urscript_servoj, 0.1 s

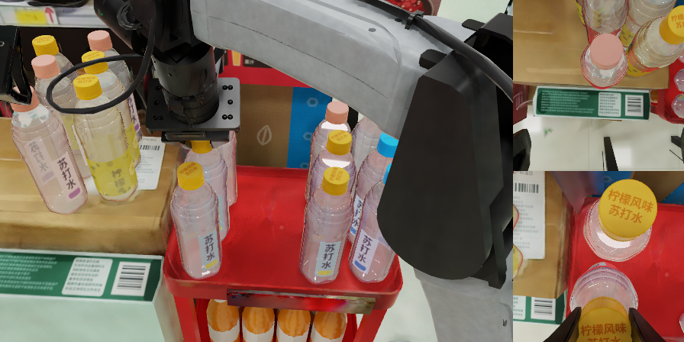R joints 46 117 117 -74 16 43, 345 63 192, 39 0 -92, 1 -100 0, 30. L joints 13 78 98 -83 7 12, 281 278 306, 47 -1 -88, 1 -100 1, 98. Camera -85 1 551, 72 -2 -70, -1 -100 1
servoj([0.8077, 2.0408, 2.0466, -1.2922, 0.2813, 0.7547]) # right
rq_move(177) # right
servoj([0.2353, 1.3574, 1.7079, -1.4433, 0.1182, 0.2026]) # left
rq_move(0) # left

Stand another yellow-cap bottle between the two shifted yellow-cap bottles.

servoj([0.8085, 2.0402, 2.0450, -1.2909, 0.2833, 0.7548]) # right
rq_move(201) # right
